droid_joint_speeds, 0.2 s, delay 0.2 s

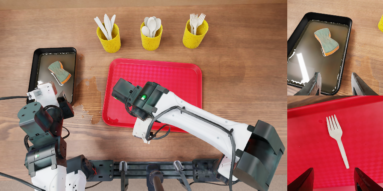R joints 57 101 80 -66 9 -108, 205 9 123, 17 -5 -98, 28 96 0, 46. L joints 19 35 24 -21 3 3, 252 323 166, 82 21 -54, 25 -97 0, 37. Camera 55 30 790, 29 0 -96, -2 -100 -1

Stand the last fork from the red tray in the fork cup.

[-0.01, 0.03, -0.07, 0.11, 0.00, -0.03, 0.52, 0.00, 0.00, 0.00, 0.00, 0.00, 0.00, 0.62]
